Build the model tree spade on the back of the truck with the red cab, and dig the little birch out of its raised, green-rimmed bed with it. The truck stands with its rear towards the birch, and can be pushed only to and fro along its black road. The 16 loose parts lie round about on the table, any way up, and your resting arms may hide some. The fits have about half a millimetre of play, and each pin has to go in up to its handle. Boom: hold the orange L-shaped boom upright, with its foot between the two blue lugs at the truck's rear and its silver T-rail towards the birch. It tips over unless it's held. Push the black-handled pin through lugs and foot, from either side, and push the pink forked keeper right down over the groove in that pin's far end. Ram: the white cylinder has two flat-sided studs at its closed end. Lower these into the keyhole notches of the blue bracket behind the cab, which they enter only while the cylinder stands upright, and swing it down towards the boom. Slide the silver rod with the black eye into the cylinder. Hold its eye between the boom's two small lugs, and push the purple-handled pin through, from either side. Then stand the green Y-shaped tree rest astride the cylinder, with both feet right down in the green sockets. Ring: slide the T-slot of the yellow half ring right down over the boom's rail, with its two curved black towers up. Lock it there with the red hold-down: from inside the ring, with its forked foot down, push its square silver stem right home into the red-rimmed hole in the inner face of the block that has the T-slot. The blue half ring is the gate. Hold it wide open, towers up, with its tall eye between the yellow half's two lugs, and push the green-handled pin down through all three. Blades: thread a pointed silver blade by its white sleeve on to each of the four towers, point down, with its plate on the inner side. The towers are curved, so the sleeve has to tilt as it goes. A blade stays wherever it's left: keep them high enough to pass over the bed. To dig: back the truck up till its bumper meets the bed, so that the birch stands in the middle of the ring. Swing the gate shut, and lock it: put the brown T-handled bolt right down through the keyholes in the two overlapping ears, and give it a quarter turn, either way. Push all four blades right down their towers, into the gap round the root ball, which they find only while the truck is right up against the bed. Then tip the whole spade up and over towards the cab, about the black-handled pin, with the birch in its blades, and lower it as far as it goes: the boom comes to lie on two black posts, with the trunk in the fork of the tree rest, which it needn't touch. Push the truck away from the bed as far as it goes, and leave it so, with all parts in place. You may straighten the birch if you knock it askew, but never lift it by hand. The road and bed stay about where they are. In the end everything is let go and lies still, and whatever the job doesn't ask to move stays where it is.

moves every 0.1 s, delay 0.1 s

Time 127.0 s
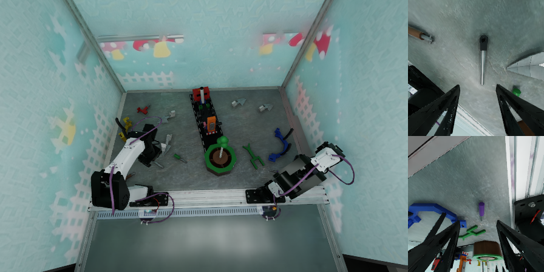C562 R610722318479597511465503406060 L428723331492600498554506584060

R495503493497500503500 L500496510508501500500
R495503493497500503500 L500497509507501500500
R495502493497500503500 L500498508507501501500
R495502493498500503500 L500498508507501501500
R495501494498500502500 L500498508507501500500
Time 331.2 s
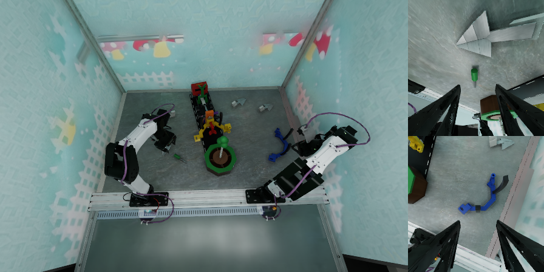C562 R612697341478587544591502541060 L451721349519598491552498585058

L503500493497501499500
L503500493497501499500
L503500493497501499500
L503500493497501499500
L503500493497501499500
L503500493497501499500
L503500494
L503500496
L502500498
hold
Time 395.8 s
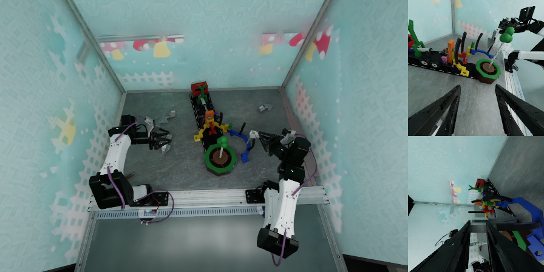C562 R561680348447524581530595491025 L456686348592532522530474408057

R498510496496498502490
R497510497495498502490
R497509497495498502490
R498508497495499502490
R498508498496499502490
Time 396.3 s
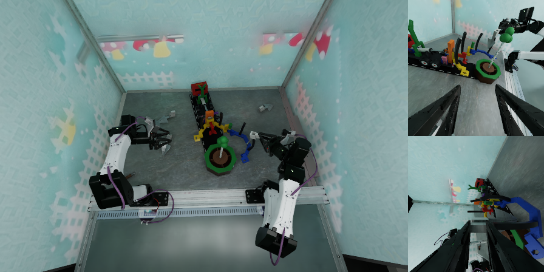C562 R561681347447525581530595491025 L456686348592532522530474408057

R498507498496499502490
R498507498496499502490
R498507498496499502490
R498507498496499502490
R498507498496499502490
R498507498496499502490
R498506498496499502490
R499505499497499502490
R499504500
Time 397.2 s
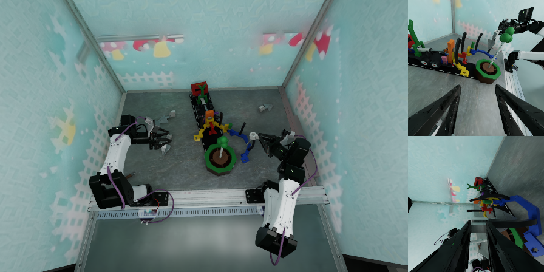C562 R561682347446526580529595489025 L456686348592532522530474408057

R500502500
hold
hold
hold
hold
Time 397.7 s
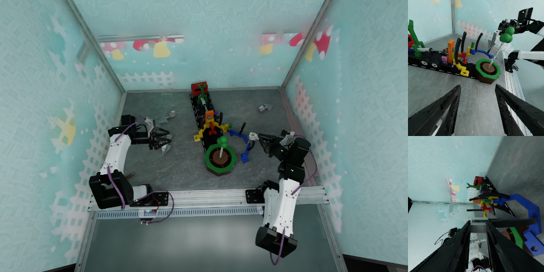C562 R561682347445526579529595488025 L456686348592532522530474408057

hold
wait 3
R500504500
R501506500
R501508500
R502507500
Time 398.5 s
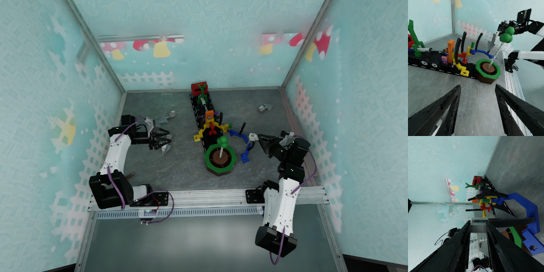C562 R561684347445528579528595486025 L456686348592532522530474408057

R501506500
R501508499
R501508499
R501508499
R501508499
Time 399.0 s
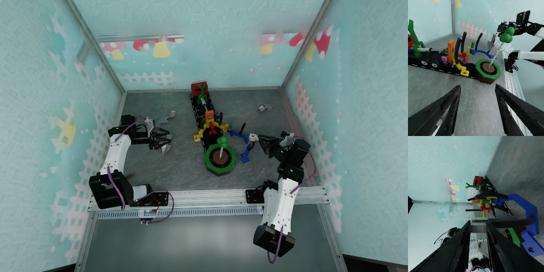C562 R562685347444525579528595489025 L456686348592532522530474408057

R501508499
R501508500
R501508500
R501508500
R501508500
R500505500
R500502500
R500500500497502500490
R500497500497502500490
R500494500497502500490
R499491501498502500490
R499491501
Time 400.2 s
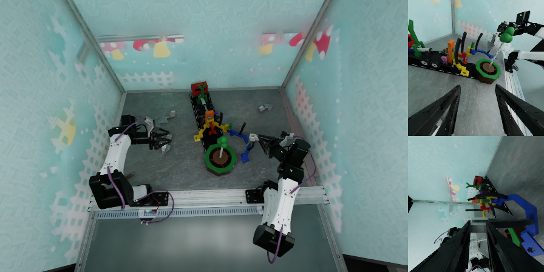C562 R562685347444526579528595489025 L456686348592532522530474408057

R499491501
R500491501
R499491501
R499491501
R499491501
R499491501
R499491501
